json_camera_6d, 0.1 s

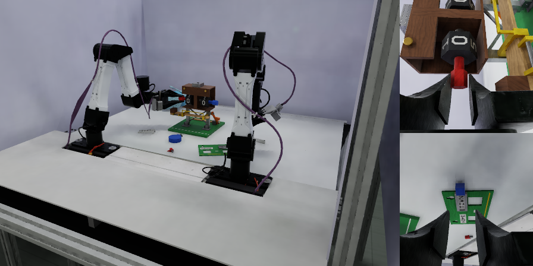R 161 -4 1246, 0 93 36, 5 36 -93, 36. L -86 -159 1479, 98 8 -17, -3 95 30, 22. Camera 513, 0 -93 -36
{"right": {"position": [0.161, -0.004, 1.246], "rotation": [0.999, -0.015, 0.051, 0.053, 0.363, -0.930], "gripper": 0.036}, "left": {"position": [-0.086, -0.159, 1.479], "rotation": [-0.189, 0.290, -0.938, -0.026, 0.954, 0.299], "gripper": 0.022}}

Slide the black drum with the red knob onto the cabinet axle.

{"right": {"position": [0.161, -0.004, 1.246], "rotation": [0.999, -0.014, 0.050, 0.051, 0.362, -0.931], "gripper": 0.036}, "left": {"position": [-0.081, -0.159, 1.478], "rotation": [-0.194, 0.294, -0.936, -0.021, 0.953, 0.303], "gripper": 0.006}}
